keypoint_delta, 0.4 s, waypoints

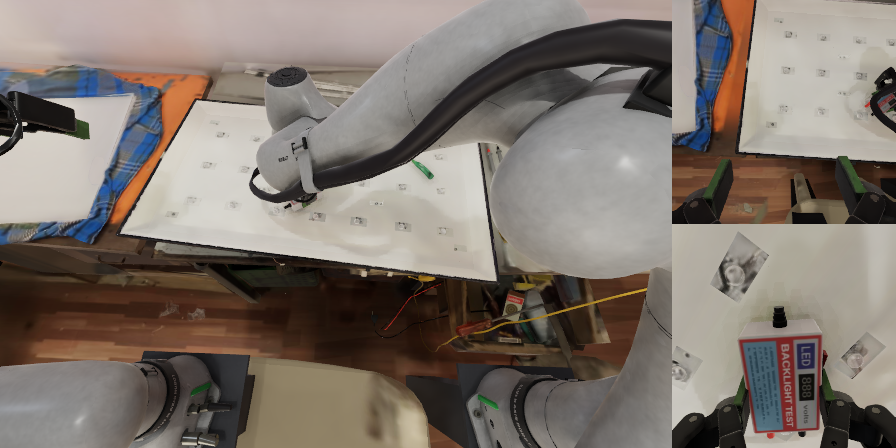R -111 655 407, -7 100 -6, 53 -1 -85, 57. L -404 295 294, -1 87 49, 100 2 -2, 91. Camera 706, -2 90 44, 100 2 0

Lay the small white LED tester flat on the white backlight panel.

R499505501522500468478501535
